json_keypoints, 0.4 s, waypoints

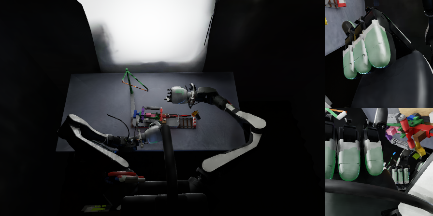R 463 -87 178, 8 20 -98, -4 -98 -20, 84, tips 25 125 70, 31 14 81, 15 70 -3, 30 67 -19, 44 66 -31. L 283 15 129, 63 -31 -72, -1 -92 38, 71, tips 3 -123 87, 4 -28 91, 16 -80 19, 36 -79 13, 54 -79 7. Camera -132 25 1203, 46 -3 -89, -1 -100 2
{"right": {"points": [454.3, -110.9, 295.5, 465.6, -36.0, 188.8, 461.3, -138.0, 167.7], "thumb": [24.6, 124.5, 70.2], "index": [30.8, 14.5, 81.1], "middle": [14.8, 69.7, -3.2], "ring": [29.8, 66.9, -18.8], "little": [43.9, 66.1, -31.4]}, "left": {"points": [208.1, 51.7, 214.9, 282.7, -26.9, 146.3, 283.9, 56.8, 111.6], "thumb": [3.0, -123.2, 86.9], "index": [3.6, -27.7, 91.5], "middle": [16.0, -79.5, 19.4], "ring": [36.0, -78.9, 13.2], "little": [54.0, -79.4, 7.2]}}

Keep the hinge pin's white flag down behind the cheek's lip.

{"right": {"points": [454.1, -110.0, 295.5, 465.1, -32.4, 189.4, 461.0, -139.3, 167.1]}, "left": {"points": [206.9, 48.6, 210.6, 281.0, -28.8, 141.1, 283.5, 52.4, 108.5], "thumb": [3.0, -123.4, 86.9], "index": [3.6, -27.5, 91.5], "ring": [35.9, -78.9, 13.2]}}
